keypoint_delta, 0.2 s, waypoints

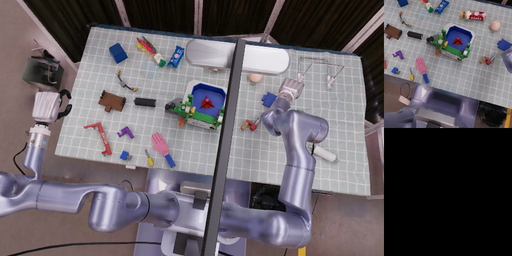R 381 1049 452, -26 96 12, 44 1 90, 79, tips -35 81 129, -47 144 140, -41 79 80, -55 82 68, -71 77 58. L -438 895 365, 48 76 44, 6 -52 85, 19, tips 8 102 117, 30 115 147, 33 77 94, 46 80 80, 63 78 73. Camera 1177, 0 96 28, 100 0 0

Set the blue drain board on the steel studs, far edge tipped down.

R502526508503501488506501503t500500500i500499500m500500500 L500500500501497505500503496t500500499i500500500l500500500
